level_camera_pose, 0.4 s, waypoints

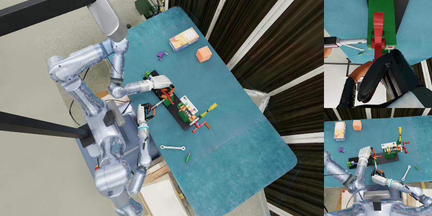R -52 930 226, 48 80 36, -60 1 80, 17, tips -34 96 110, -58 112 138, -43 77 79, -57 76 66, -73 78 56. L 36 884 290, 46 65 -61, 80 0 61, 20, tips 12 96 117, 35 120 140, 30 83 80, 44 81 69, 59 84 56. Camera 1051, 0 97 24, 100 0 0
R487732306548580536440501580017t500500500i500500500m500500500r500500500l500500500 L509721323546565439580500561020t500500500i500500500m500500500r500500500l500500500

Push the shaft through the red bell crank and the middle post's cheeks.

R489733307548580535440501580000t500500501i500499500 L509721323546565439580500561000
